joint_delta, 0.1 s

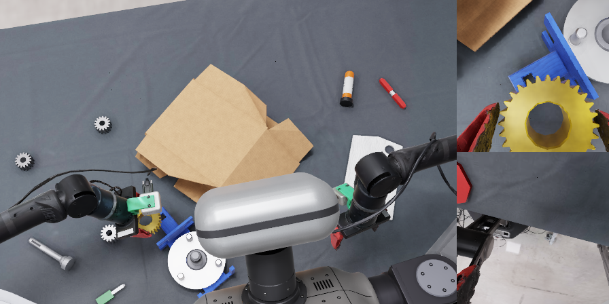R joints 25 119 -24 -2 -88 83, 154 -245 155, -29 5 -96, 21 -97 -11, 98. L joints -20 121 -51 7 58 27, 310 200 105, -6 -46 -88, -100 7 3, 72. Camera -26 80 1287, 36 -8 -93, -22 -98 0

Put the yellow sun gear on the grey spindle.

L494537582508547508459
